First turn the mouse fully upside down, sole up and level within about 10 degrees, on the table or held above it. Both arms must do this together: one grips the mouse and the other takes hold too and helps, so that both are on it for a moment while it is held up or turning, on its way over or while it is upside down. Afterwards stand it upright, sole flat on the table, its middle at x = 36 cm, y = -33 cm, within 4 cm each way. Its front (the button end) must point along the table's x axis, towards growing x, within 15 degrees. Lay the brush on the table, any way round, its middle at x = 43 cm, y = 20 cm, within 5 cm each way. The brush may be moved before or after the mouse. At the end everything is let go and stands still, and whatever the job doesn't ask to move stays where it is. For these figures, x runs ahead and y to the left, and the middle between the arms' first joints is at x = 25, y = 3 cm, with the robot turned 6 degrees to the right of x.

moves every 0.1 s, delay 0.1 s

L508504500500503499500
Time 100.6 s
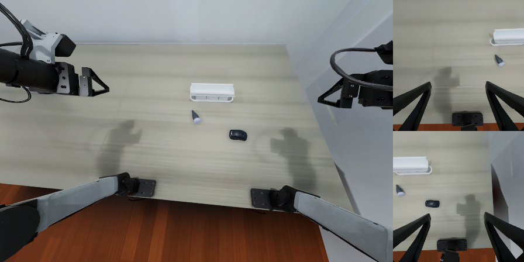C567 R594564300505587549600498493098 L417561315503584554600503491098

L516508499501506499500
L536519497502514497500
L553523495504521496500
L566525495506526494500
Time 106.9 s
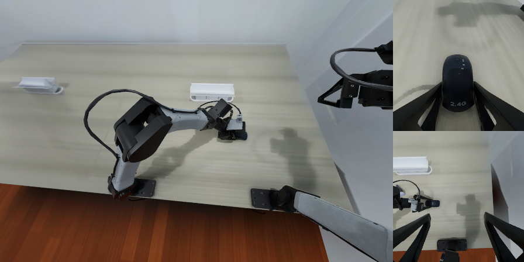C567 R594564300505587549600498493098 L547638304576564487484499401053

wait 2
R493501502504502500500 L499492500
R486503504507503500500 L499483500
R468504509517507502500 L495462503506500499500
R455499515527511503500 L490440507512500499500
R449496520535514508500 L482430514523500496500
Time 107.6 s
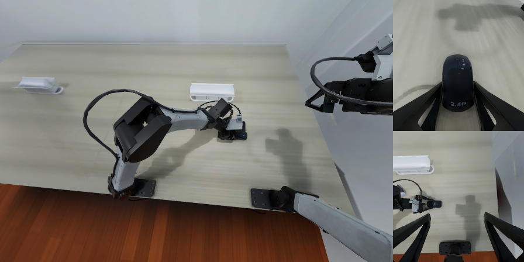C567 R586570300504585552600499493098 L546637304575565488484500401053

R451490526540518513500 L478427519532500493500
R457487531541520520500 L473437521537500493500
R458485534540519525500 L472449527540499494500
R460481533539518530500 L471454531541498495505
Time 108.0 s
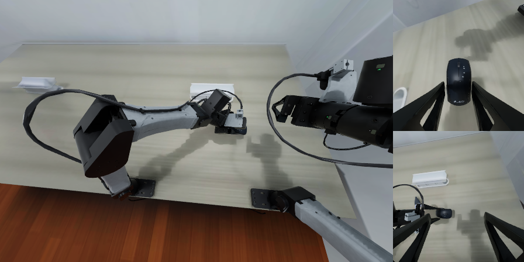C567 R567576302500568573599511489098 L541619307578562504484527405049

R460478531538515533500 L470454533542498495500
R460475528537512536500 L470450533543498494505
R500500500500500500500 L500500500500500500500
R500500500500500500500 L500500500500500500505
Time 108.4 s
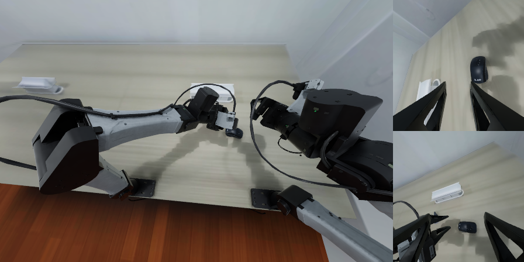C567 R553581308494548587593536487098 L532611313580555525485557419043

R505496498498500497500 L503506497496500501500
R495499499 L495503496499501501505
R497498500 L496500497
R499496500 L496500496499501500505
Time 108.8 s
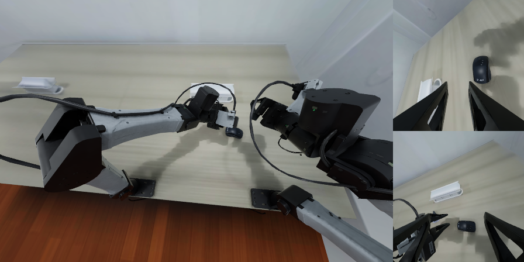C567 R554581308495550586593534486098 L533611314579556525486556418038

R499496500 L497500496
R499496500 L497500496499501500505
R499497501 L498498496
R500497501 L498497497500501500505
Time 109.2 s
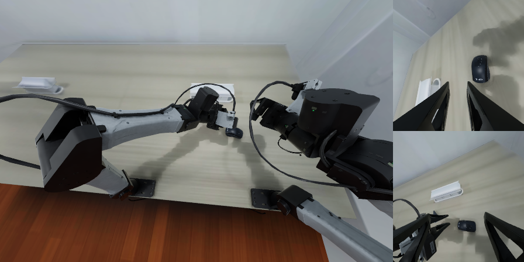C567 R554581308495550586593533486098 L533612314579556524486555418032

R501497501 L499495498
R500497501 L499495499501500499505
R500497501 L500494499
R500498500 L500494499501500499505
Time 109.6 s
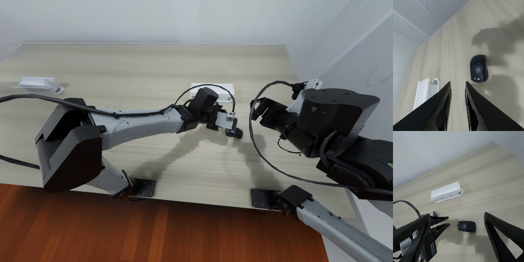C567 R554581308495550587593533486098 L532613313579557523485555418026

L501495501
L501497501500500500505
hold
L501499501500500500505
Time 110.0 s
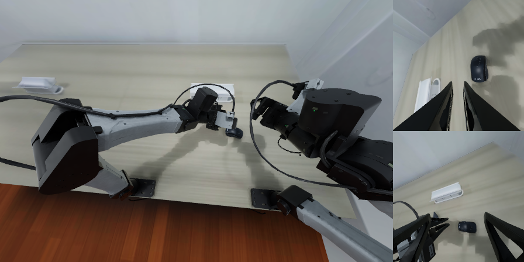C567 R554580308495549587593534486098 L532612313579556524485555418020

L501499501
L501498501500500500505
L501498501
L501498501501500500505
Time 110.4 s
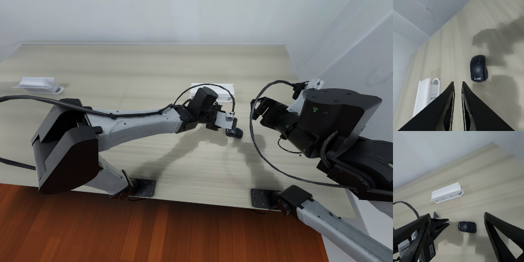C567 R554580308495549587593534486098 L532612313579557524485555418016

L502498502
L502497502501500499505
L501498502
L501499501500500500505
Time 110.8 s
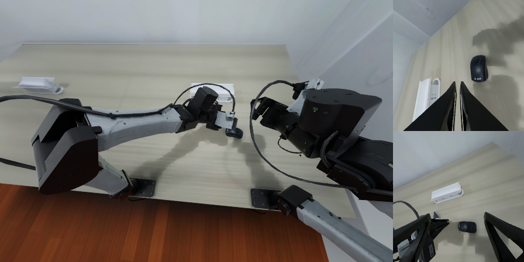C567 R554580308495549587593534486098 L532612313579557524485555418010

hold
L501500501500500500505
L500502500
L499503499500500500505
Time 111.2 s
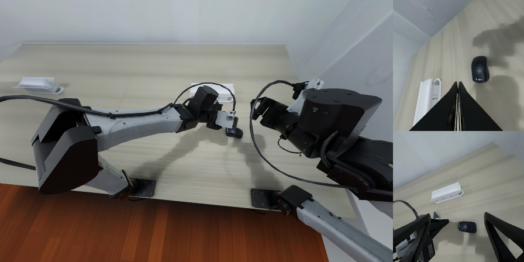C567 R554580308495549587593534486098 L533611314579556524485556418004

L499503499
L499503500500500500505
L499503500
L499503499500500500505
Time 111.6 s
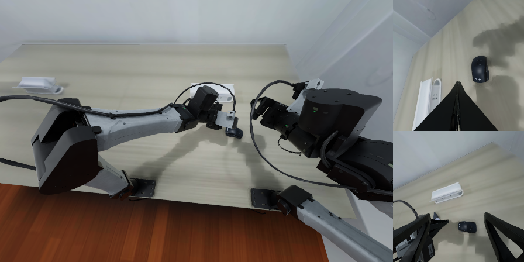C567 R554580308495549587593534486098 L533611314579556524485556418000

L498506498496501501540
L497509497492501502540
L494516495481503503540
L492523494472504505540
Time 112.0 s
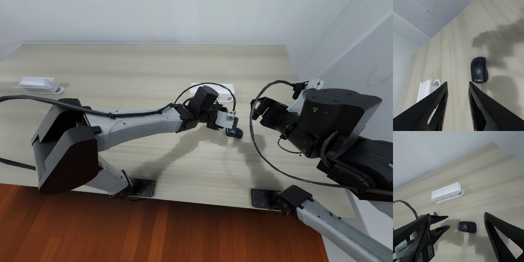C567 R554580308495549587593534486098 L533611313580556523485555418038

L490528495465505506540
L488535491460505508532
L487537485461506508516
L487533482463506508506
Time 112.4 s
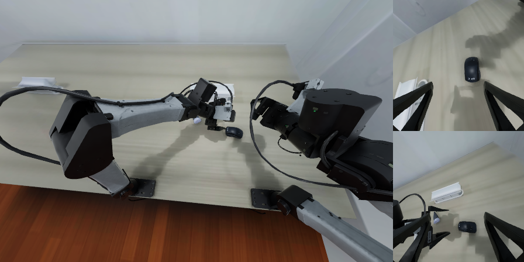C567 R554580308495549587593534486098 L531615314579561503480530407094

L489525482471505506500
L491518485477503505500
L493512488484502503500
L495509492488501503500
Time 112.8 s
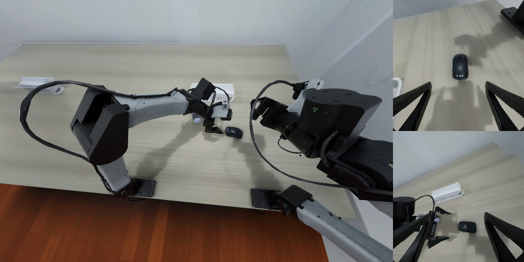C567 R554580308495549587593534486098 L529620311576563485475508404097

L496509495491500502500
L496509498493500503500
L496510498493499503500
L496510499494499503500
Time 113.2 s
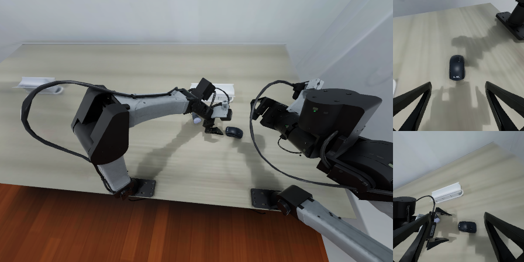C567 R554580308495549587593534486098 L529620310576562482474504404097

L496509499495499502500
L497506499496500501500
L499502499
hold
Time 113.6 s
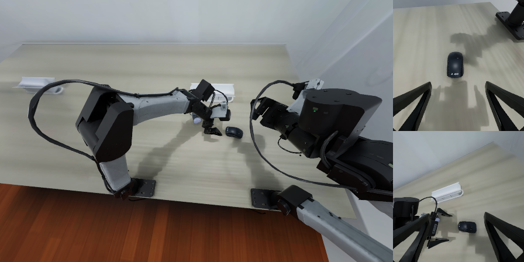C567 R554580308495549587593534486098 L528623310575563479474499403097

hold
hold
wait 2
L512509502502500500495
L522518504502499500495
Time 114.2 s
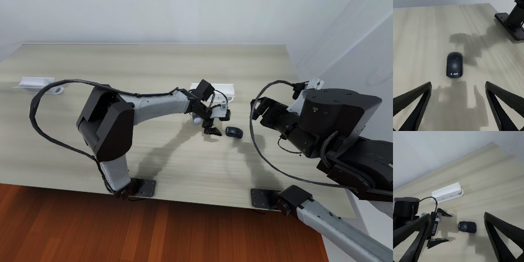C567 R554580308495549587593534486098 L528623310575563479474498403096

L523520504502499500490
L523523499502499501490
L521519497503499501490
L521516500504499500490
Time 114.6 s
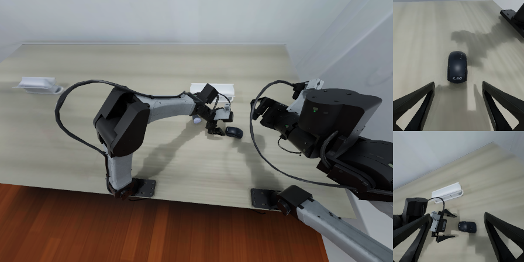C567 R554580308495549587593534486098 L533629310575563478475496403083

L519514501504499500490
L513511502504498500490
L511509502504498500494
L510508501504499500500
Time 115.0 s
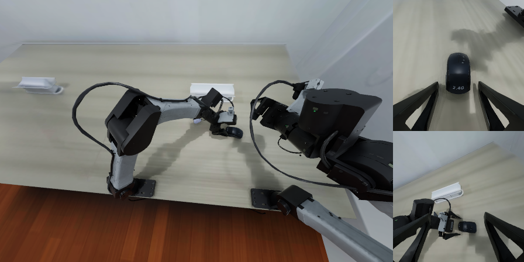C567 R554580308495549587593534486098 L538633310575563478475497403070

L510510500503499501500
L510512499503499501500
L510511499503499501500
L508508499503499501500
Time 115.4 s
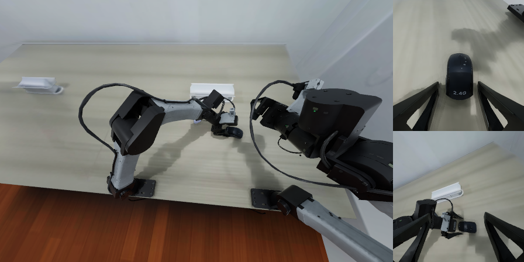C567 R554580308495549587593534486098 L540636309575562479475497403069

L508506500503499501500
L507505501504499500500
L506505501504499500495
L505504500503499501495
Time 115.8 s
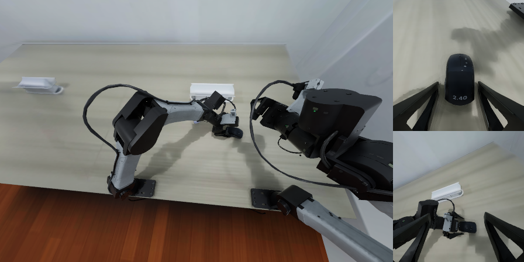C567 R554580308495549587593534486098 L541637309575562479475497403068

L504505499503499501490
L503505499503500501490
L503505499503500501490
L502505500502500501490
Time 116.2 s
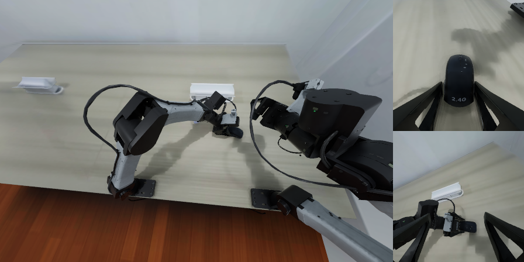C567 R554580308495549587593534486098 L542637309575562480475498403055

L501504501502499501490
L500504501501499501490
L499504500501499501495
L498504500500500501495
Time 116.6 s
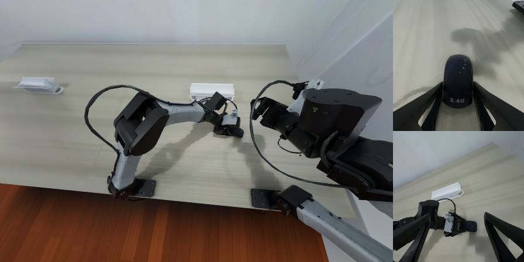C567 R554580308495549587593534486098 L542637309576563481475500403052

L498504499499500502495
L497504499499500502505
L497504499
L497504499
L497504499
L497504499
L498503499
L498503499
L498503500
L498503499
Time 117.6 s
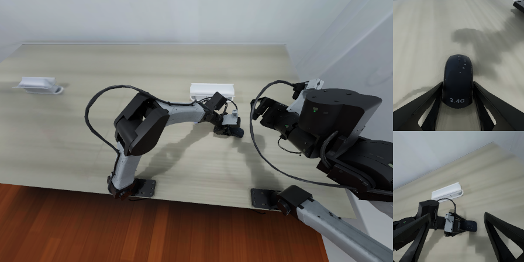C567 R554580308495549587593534486098 L543637310576563481475501403052

L498503499
L498503499
L498502500
L498502499
L499502499
L499502499
L498502499
L499502499
L499502499
L499502499
L499502499
L499502499
L499502499
L499502499
L499502499
L499493499
L499484499
L495463502506500499500
L492441507513499497500
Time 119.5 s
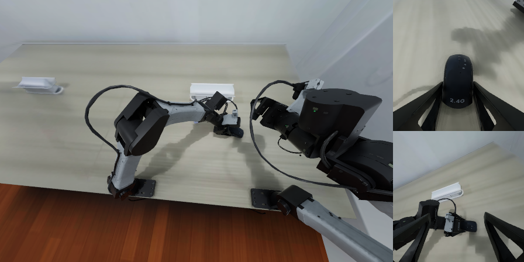C567 R554580308495549587593534486098 L542637309574564481475499403052

R497500502502500503500 L486431513524499494500
R494499503504500505500 L485421519534499489500
R485497506509501512500 L489415525542500483500
R477493510514502519500 L494411532546501480500
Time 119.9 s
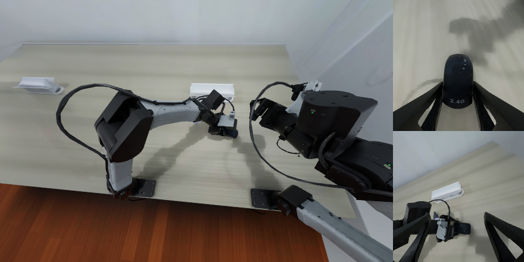C567 R553582308494549587592536486098 L533632308568573490475510404052

R472489513517503525500 L497410537549501478500
R472484516520505528500 L497408540550500477500
R472479518521506531500 L495406540551500477500
R472478519520505532500 L494403539552500476500
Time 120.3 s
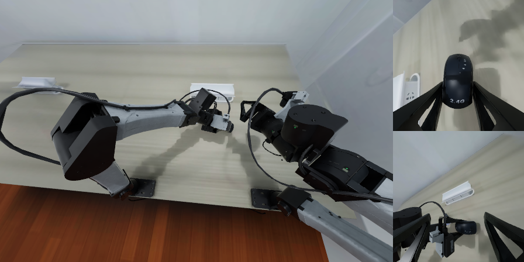C567 R544584309486537592584554492098 L526623313571569513474543414052

R474477518519504534500 L494399538553501476500
R474475517519504535500 L493396537553501476500
R474475516519502535500 L492393535554501476500
R475475514518501535500 L491391533555502476500
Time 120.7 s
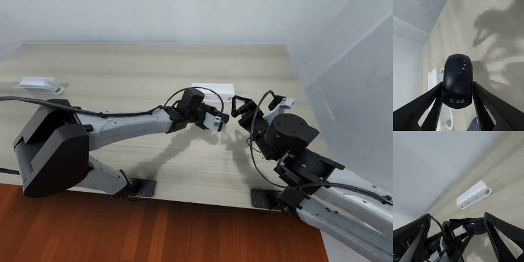C567 R535583313480520596566575498098 L519615320575557534475572436052

R477475513518500535500 L489389530555502476500
R477473511518500536500 L487387528556502476500
R477474510517498536500 L485385525556502476500
R478474509516497536500 L483384521556502476500
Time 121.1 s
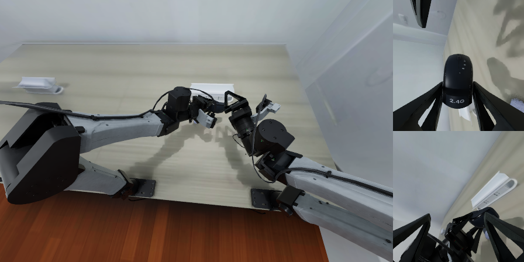C567 R526582318476502597542590508098 L514605328578537550479592466052

R483475507514497533500 L485386514553503477500
R486474505513497530500 L487392508549504478500
R490473503512498524500 L491405500541505481500
R493474503510499519500 L493418496534505483500
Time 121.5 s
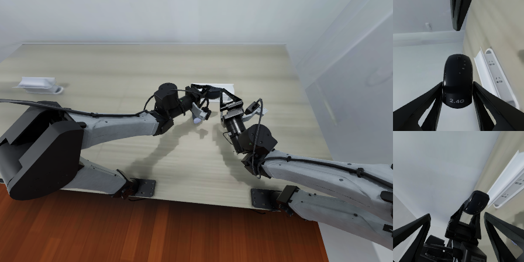C567 R520582320474490596520597516098 L509593336580514559485599497052

R496478502508499513500 L495433492525505486500
R498484502506500509500 L497443491520505487500
R499489502504500506500 L497447490517505488500
R498493503502500504500 L497449490516504488500
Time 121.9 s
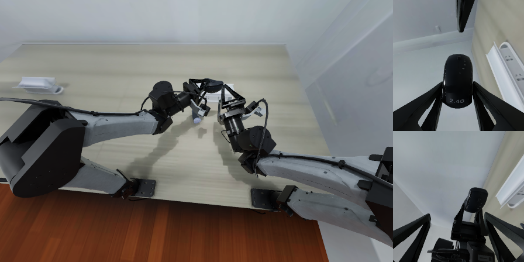C567 R519577320476480595506597522098 L509586337581501558490599513052

R498494503502500502500 L496449491515504488500
R497495503 L496450491514504488500
R498496502 L496452492513503488500
R499498501 L496456492512502489500
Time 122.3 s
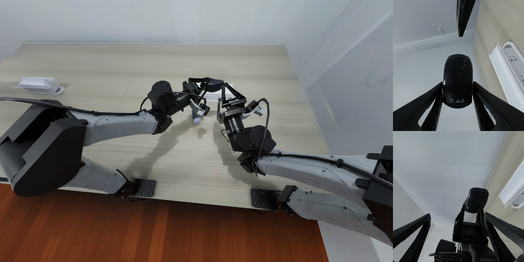C567 R518576320476478595504597524098 L509584337582498557492598516052

R500499500 L496461493510501491500
R500500500 L496468494509501492500
L497479497506500495500
L499492500502500498500
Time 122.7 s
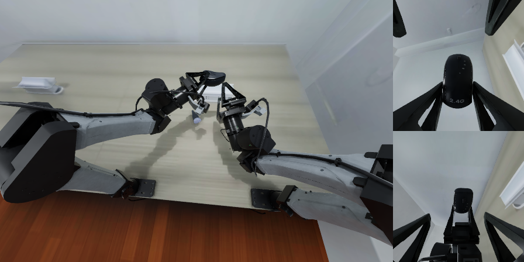C567 R518575320477477594503597524098 L508574335583486554500597525052

hold
L500503502
L500503502
L500503502
L501503501
L501503501
L501502501
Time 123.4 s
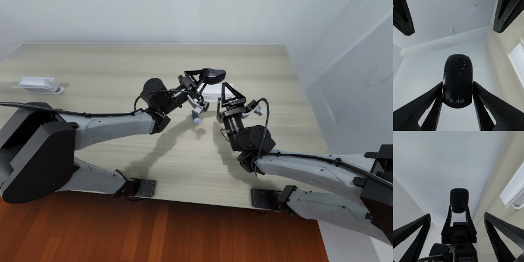C567 R518575320477477594504597524098 L508573335583485554501597526052

hold
hold
hold
hold
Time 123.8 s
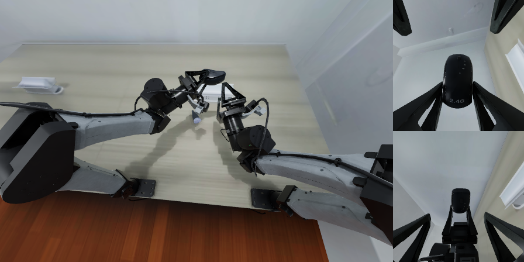C567 R518575320477477594504597524098 L508574335583486554500597525052

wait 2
R496500514499499500495
R493499525499498500495
R493500524498498499490
R495502523498498499490
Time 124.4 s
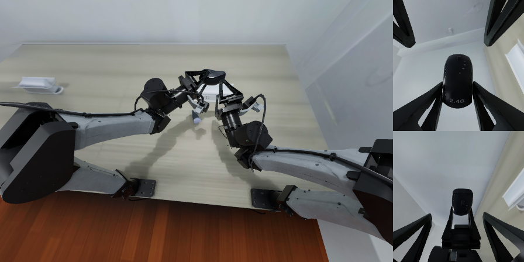C567 R517574324477476594503597525092 L508574335583486554500597525052

R494503519497497499490
R493502520497497499490
R494503518497498499490
R496504513497498499492
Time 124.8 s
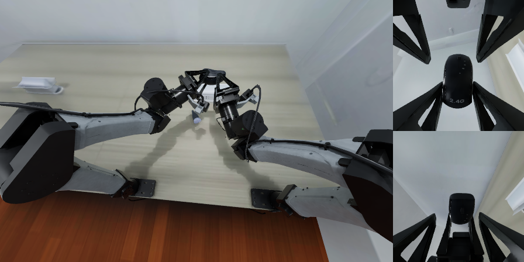C567 R515572330476476594504597525077 L508573335583486554500597525052

R497505511497498499500
R498505511
R499503511
R498503512
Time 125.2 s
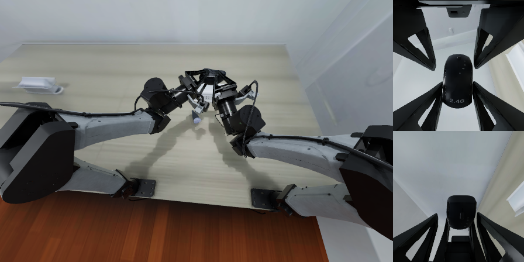C567 R514572333475477594504597525071 L508573335583486554500597525052

R499504510
R499504509
R500504507
R500504506498499501495
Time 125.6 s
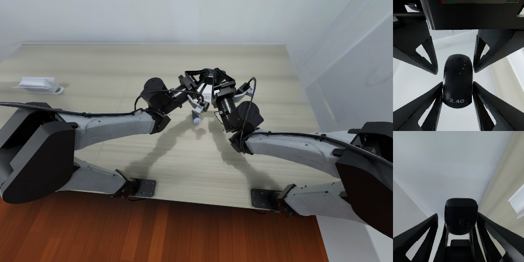C567 R513572336475477594505597524071 L508573335583486554500597525052

R501504504498499501495
R501505504498499501490
R502504503499500500490
R502504503499500500490
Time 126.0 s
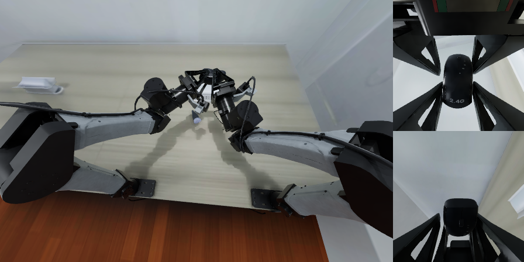C567 R513572336475478594504597524061 L508573335583486554501597525052

R501502502499500500490
R501501501499499501490
R500500501500499501490
R500500500500500501495
